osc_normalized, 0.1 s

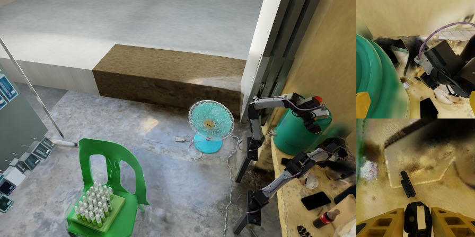R 420 145 85, 34 36 -87, 72 -70 -1, 26. L 272 178 404, 83 1 -56, 0 -100 -2, 94. Camera -363 -806 1328, -15 67 -73, 98 22 0

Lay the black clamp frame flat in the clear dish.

[-0.041, -0.072, 0.015, 0.008, -0.006, -0.022, 1.00, 0.000, 0.000, 0.000, 0.000, 0.000, 0.000, -1.00]
